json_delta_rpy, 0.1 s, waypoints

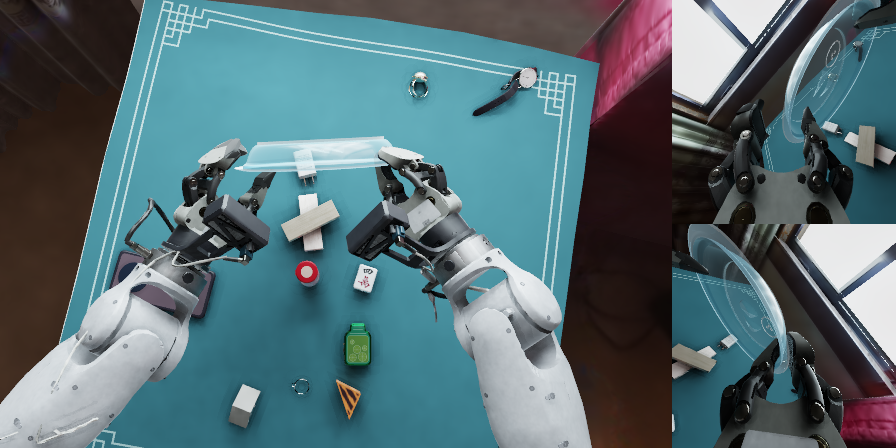R 517 -33 242, 72 69 -12, 59 -51 62, 9. L 481 128 242, 93 -35 -10, -34 -71 -61, 48. Camera 305 -8 948, 16 3 -99, 17 -99 0

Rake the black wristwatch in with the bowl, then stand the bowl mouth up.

{"right": {"position": {"x": 31.3, "y": -4.8, "z": 20.0}, "rotation": {"roll": -8.0, "pitch": -4.1, "yaw": -2.7}, "grip": 0.00}, "left": {"position": {"x": -36.3, "y": 34.4, "z": 10.0}, "rotation": {"roll": -4.2, "pitch": 6.5, "yaw": 3.9}, "grip": 0.40}}
